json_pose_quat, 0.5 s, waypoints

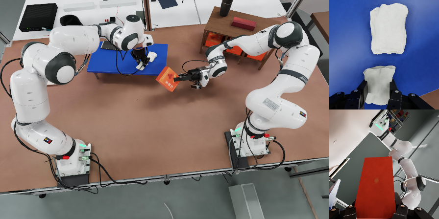R 344 -112 173, -25 95 20, -65 -32 69, 52. L 502 78 149, 0 0 -100, -59 -81 0, 38. Camera -320 -10 1136, 43 -3 -90, -10 -99 -2
{"right": {"position": [0.344, -0.112, 0.173], "rotation": [0.202, -0.314, 0.548, 0.748], "gripper": 0.052}, "left": {"position": [0.502, 0.078, 0.149], "rotation": [0.000, -0.952, 0.307, 0.001], "gripper": 0.038}}

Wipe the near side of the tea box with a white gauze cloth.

{"right": {"rotation": [0.203, -0.313, 0.548, 0.749], "gripper": 0.013}, "left": {"position": [0.500, 0.075, 0.189], "rotation": [0.003, -0.951, 0.308, 0.001], "gripper": 0.000}}
